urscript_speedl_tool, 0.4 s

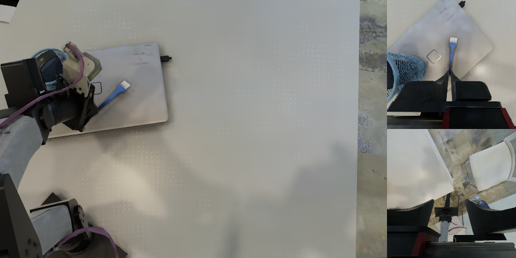R 328 493 -2, 29 87 39, 79 0 -61, 87. L -221 757 355, 44 68 59, 82 -4 -56, 6. Camera 811, 0 93 37, 100 0 0

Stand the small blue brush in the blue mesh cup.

speedl(in_tool([0.000, 0.000, 0.000, 0.00, 0.00, 0.00]), a=5) # right
rq_move(0) # right
speedl(in_tool([0.076, -0.027, -0.063, -0.07, -0.42, 0.56]), a=5) # left
rq_move(255) # left
